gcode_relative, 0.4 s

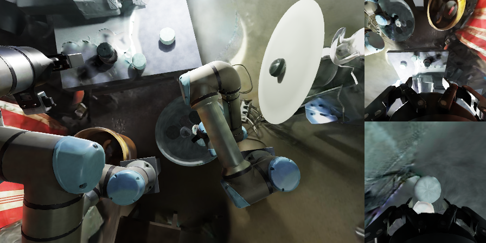R 181 -59 81, -10 2 -99, -59 80 8, 87. L 368 360 902, 49 3 -87, -5 100 0, 87. Camera 132 69 1369, 12 -1 -99, -8 -100 0

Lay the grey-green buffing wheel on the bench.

T1 G91 G1 X-2.5 Y0.3 Z-13.0 A0.0 B0.0 C0.0 S87.6
T2 G91 G1 X0.0 Y0.0 Z0.0 A0.0 B0.0 C0.0 S87.5
